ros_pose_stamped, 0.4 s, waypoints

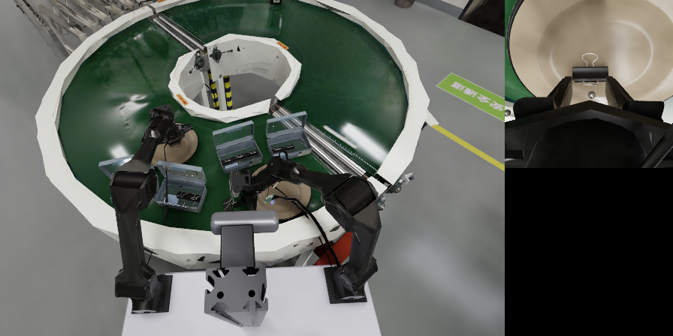R 272 34 46, -3 64 -77, -100 -6 -1, 37. L 550 274 54, 39 16 -91, -38 93 0, 38. Camera -128 -18 877, 54 -2 -84, -6 -100 -2
right_pose: {position: {x: 0.2718, y: 0.0342, z: 0.0457}, orientation: {x: -0.685, y: 0.644, z: 0.246, w: 0.236}}
right_gripper: {position: 0.0374}
left_pose: {position: {x: 0.5498, y: 0.2742, z: 0.0542}, orientation: {x: -0.187, y: 0.959, z: 0.041, w: 0.209}}
left_gripper: {position: 0.0378}

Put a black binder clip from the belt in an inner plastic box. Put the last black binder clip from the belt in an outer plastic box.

right_pose: {position: {x: 0.2729, y: 0.0406, z: 0.0416}, orientation: {x: -0.691, y: 0.634, z: 0.251, w: 0.237}}
right_gripper: {position: 0.0382}
left_pose: {position: {x: 0.5551, y: 0.2767, z: 0.0455}, orientation: {x: -0.191, y: 0.958, z: 0.041, w: 0.210}}
left_gripper: {position: 0.0381}
